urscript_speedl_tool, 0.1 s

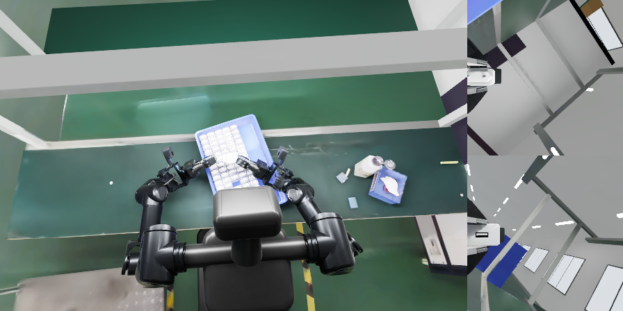R 15 1027 309, -89 -31 33, -4 79 61, 24. L -95 1021 310, 91 -23 36, 4 -79 -61, 24. Camera 1250, -1 95 31, 100 1 0

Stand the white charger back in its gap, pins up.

speedl(in_tool([0.000, 0.000, 0.000, 0.00, 0.00, 0.00]), a=5) # right
rq_move(255) # right
speedl(in_tool([-0.017, 0.000, 0.034, 0.00, 0.00, 0.00]), a=5) # left
rq_move(201) # left
